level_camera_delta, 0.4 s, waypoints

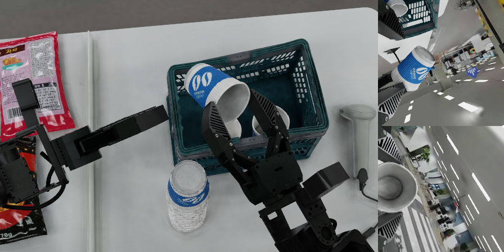R 62 815 352, -44 -10 89, 80 41 44, 79. L -41 839 336, 90 2 43, 19 -92 -35, 80. Camera 1170, 0 94 35, 100 0 0

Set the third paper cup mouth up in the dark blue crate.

R501535546463503469497 L475508392573501564501
